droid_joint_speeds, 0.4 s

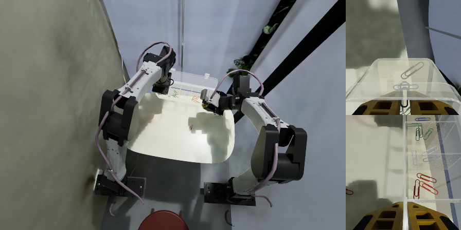R joints 0 101 63 -32 -44 -77, 368 -111 94, 24 70 -68, 97 -15 18, 2. L joints -19 125 106 -61 -1 -100, 441 82 79, 17 -3 -98, 97 -16 17, 7. Camera 8 16 817, 38 2 -92, 7 -100 1

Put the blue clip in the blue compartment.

[0.00, 0.00, 0.00, 0.00, 0.00, 0.00, 1.00, 0.00, 0.00, 0.00, 0.00, 0.00, 0.00, 0.96]
